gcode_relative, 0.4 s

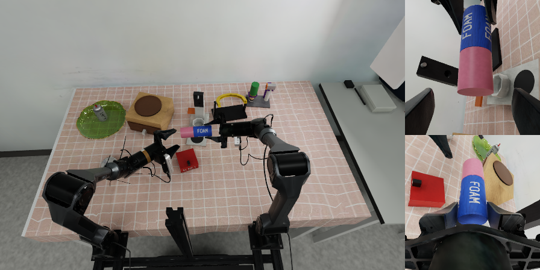R 382 -101 166, 31 82 -48, 81 4 59, 46. L 341 38 175, 63 -75 -21, -41 -9 -91, 71. Camera -158 -44 950, 55 -3 -83, -6 -100 0

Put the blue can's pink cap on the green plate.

T1 G91 G1 X0.0 Y0.0 Z0.0 A0.0 B0.0 C0.0 S33.8
T2 G91 G1 X2.0 Y-1.5 Z-3.1 A0.0 B0.0 C0.0 S71.8
